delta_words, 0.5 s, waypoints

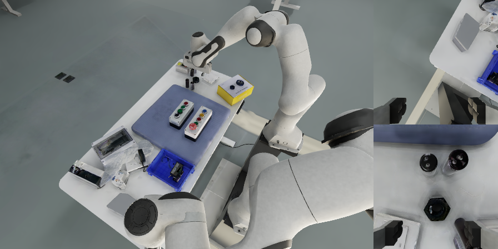R 68 917 1095, 2 100 2, -87 1 49, 75. L -93 712 80, 0 100 0, 1 0 100, 76. Camera 995, 0 82 58, 100 0 0

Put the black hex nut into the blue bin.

R left 4 tipnear 1 ccw 1 tipleft 2 close 1 L open 2
